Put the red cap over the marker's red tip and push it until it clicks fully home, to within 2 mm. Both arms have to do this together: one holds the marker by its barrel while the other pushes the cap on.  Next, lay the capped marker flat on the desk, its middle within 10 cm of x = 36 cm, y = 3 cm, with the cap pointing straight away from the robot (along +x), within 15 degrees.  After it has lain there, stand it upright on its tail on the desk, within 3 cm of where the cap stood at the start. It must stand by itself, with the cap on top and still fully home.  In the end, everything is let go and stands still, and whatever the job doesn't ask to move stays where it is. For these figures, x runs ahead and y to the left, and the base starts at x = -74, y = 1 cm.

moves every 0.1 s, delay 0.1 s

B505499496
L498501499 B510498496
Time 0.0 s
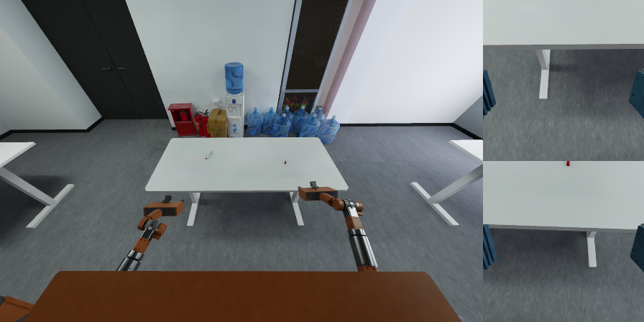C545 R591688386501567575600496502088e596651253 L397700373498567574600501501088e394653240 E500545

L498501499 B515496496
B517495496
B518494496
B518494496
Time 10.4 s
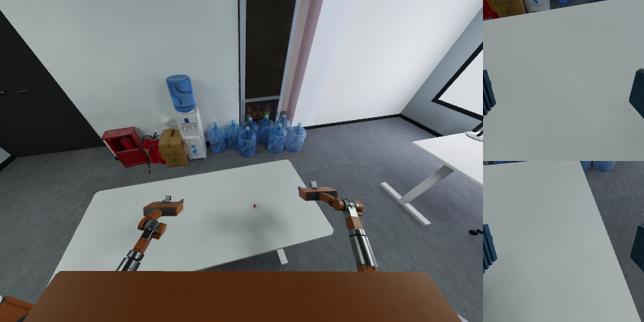C544 R596692386501567575600496502088e602655253 L402703372498567574600501501088e399657239 E500545

B518495496
B518494496
B519494496
B519494496
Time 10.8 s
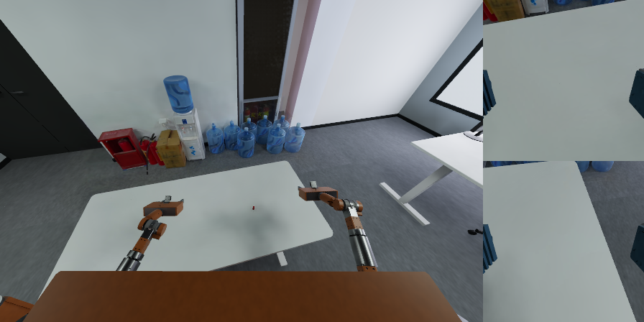C545 R597691384500567575600496503088e603654251 L402703369498567574600501502088e401656235 E500545

B519494496
B519495495
B518495495
B518495495
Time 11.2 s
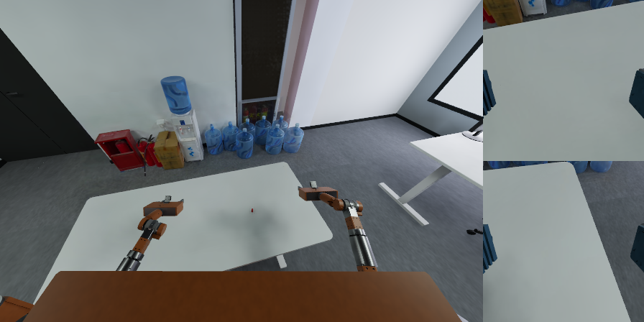C545 R597693387501567575600496502088e603656254 L403705374498567574600501501088e400658240 E500545

B518494496
B518494496
B518494496
B518494496
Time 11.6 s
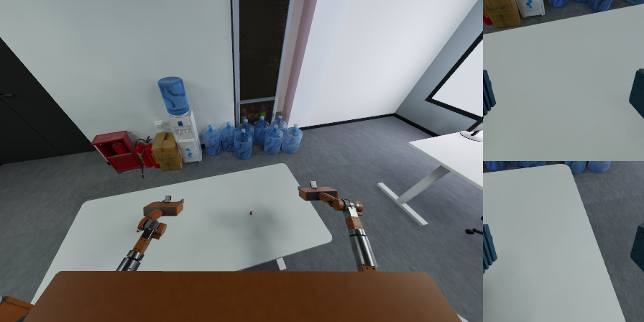C545 R594692384500567575600496503088e600655251 L399704370498567574600501502088e398657236 E500545

B519495496
B519495495
B519495495
B518495496
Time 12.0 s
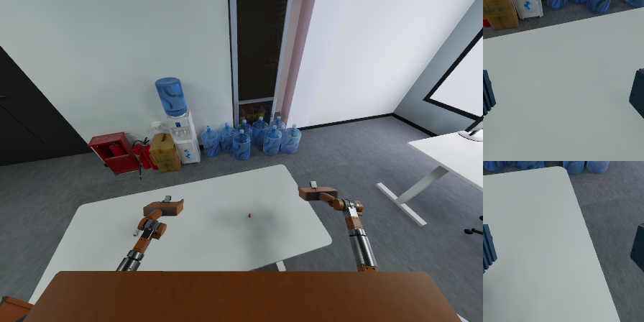C545 R597691386501567575600496503088e603654253 L402703372498567574600501502088e400656238 E500545

B518494496
B518494496
B518494496
B519494496
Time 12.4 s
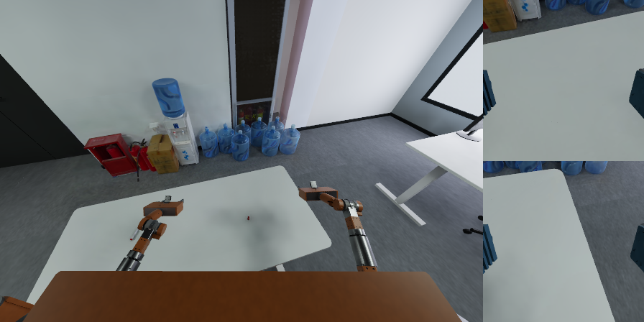C545 R597690385501567575600496503088e603653252 L402702371498567574600501502088e400655237 E500545

B519495495
B519495495
B519495496
B518494496
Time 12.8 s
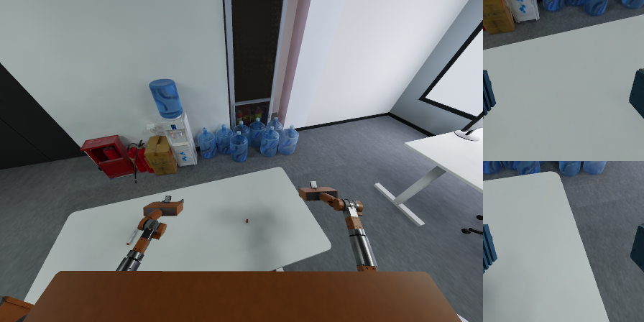C545 R594691383501567575600496502088e600654250 L400703369498567574600501502088e398656235 E500545

B518494496
B518494495
B518495495
B519495496
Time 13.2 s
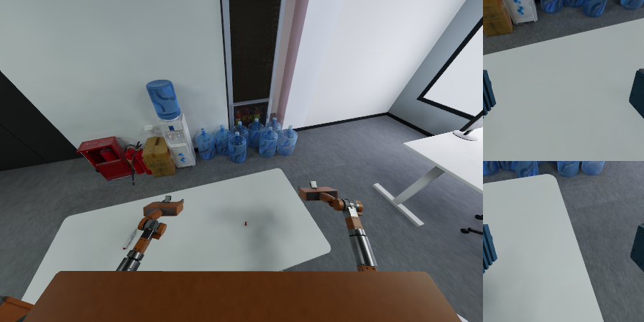C545 R594690387501567575600496502088e600653254 L400701373498567574600501501088e397655239 E500545

B519495496
B519494496
B514495497
B509497498
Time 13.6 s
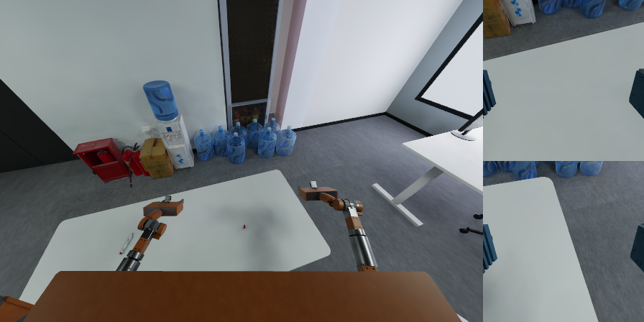C545 R597688389500567575600496503088e603651255 L402700374498567574600501502088e401654239 E500545

hold
hold
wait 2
R495506499e498500499
R480523497499500500500e492502497
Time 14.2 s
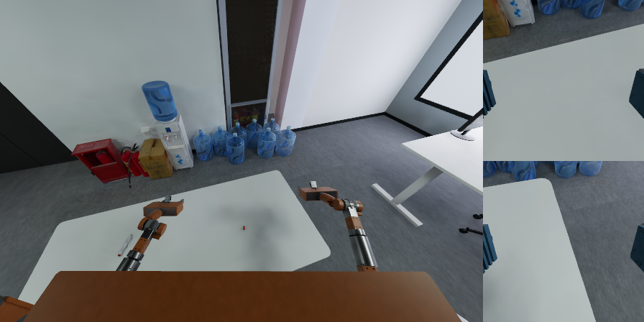C545 R592688389500566575600496504088e599652255 L398700371497567574600501503088e398654237 E500545

R459543492498500499500e484503495
R437559485498498499500e476504492
R418566476500495499500e472504490
R402567466501491499500e469503488
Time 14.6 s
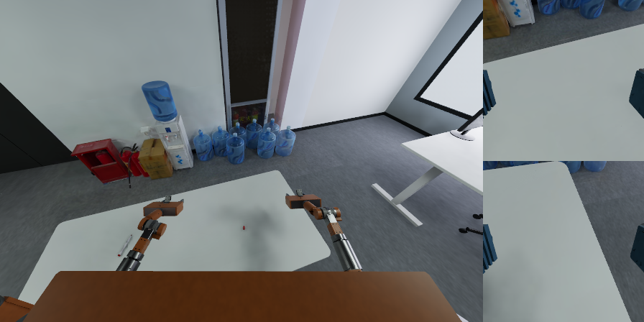C545 R569711383499566575600494506088e592653252 L398700371497567574600501503088e399654237 E500545

R391562456502486501500e468502488
R388554447503483503500e469501488
R393546440502482504500e472500488
R407535441501482504500e476499490
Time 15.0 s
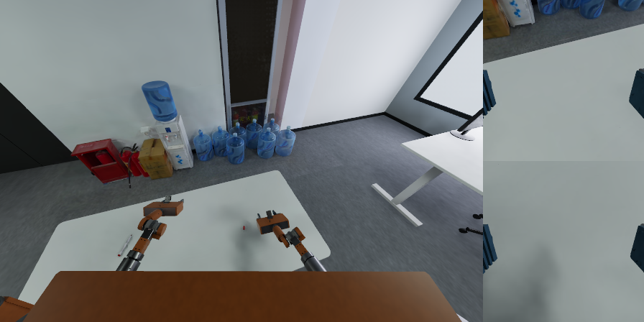C545 R519736358477562575595497532088e579653247 L398700371497567574600501503088e399654237 E500545

R429524449500485504500e482499492
R458514467500490503500e489499495
R484505487500496501500e496500498
R498502498
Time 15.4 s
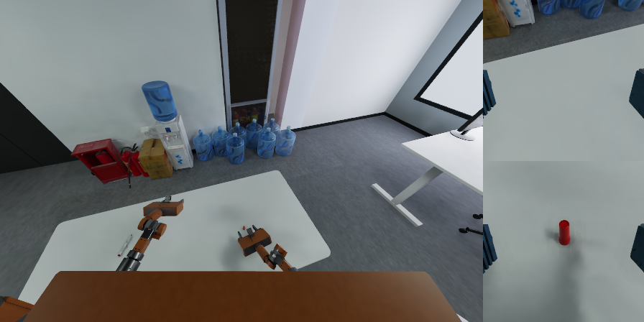C545 R503741346466562571590500543088e574653245 L398700371497567574600501503088e399654237 E500545

hold
hold
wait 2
L499503500e498500500
L497510499500501500500e492499499
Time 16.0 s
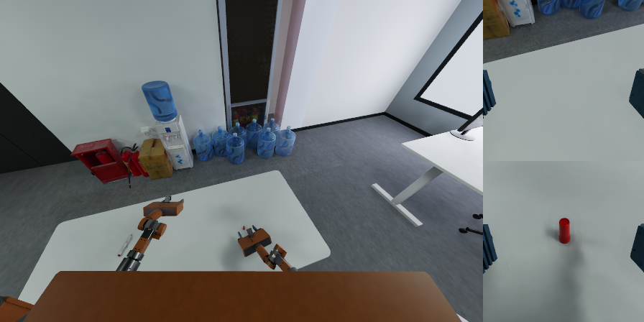C545 R503741346466562571590500543088e574653245 L398700371497567575600501503088e397653237 E500545

L495520497500503500500e484498497
L491530494500504501500e476497496
L485539490500505501500e470495494
L479545484499506500500e465493494
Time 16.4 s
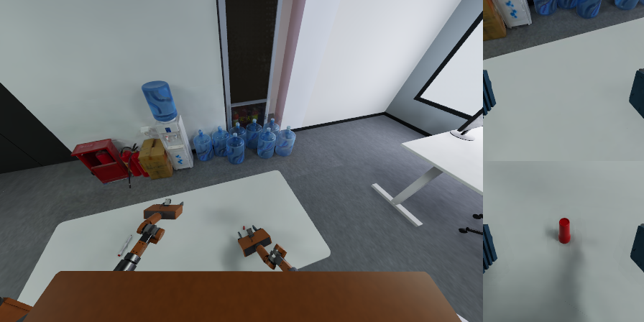C545 R503741346466562571590500543088e574653245 L395711370501565576600501498088e389652236 E500545

L470549477498505500500e461490494
L461550471498505500500e458487494
L452550464498505500500e456484494
L443545459498504500500e456482495
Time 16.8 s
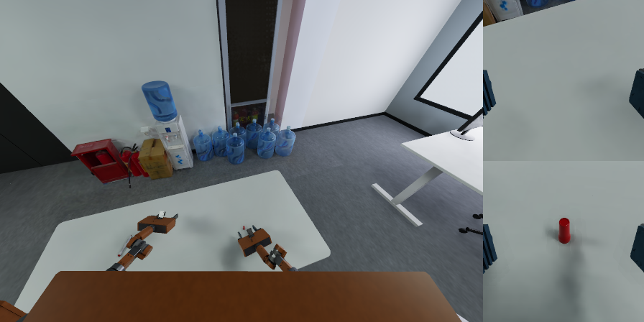C545 R503741346466562571590500543088e574653245 L380732359508566574599500490088e372647233 E500545

L435538455497503500500e457480496
L429529454497502500500e459478497
L426521454497502501500e462477498
L426510457e465477499
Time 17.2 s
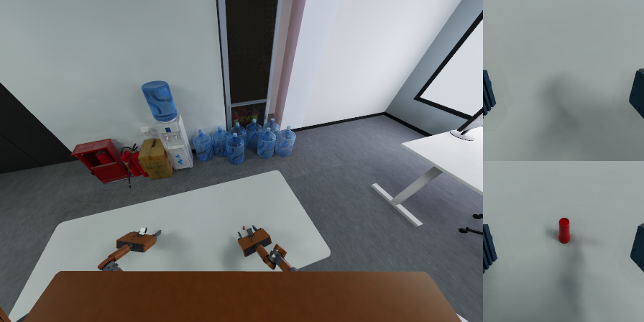C545 R503741346466562571590500543088e574653245 L353745340511569572599498486088e356638232 E500545

L430502461e469478499
L437497466498500502500e474480500
L448494473e479483500
L462492480e485487501
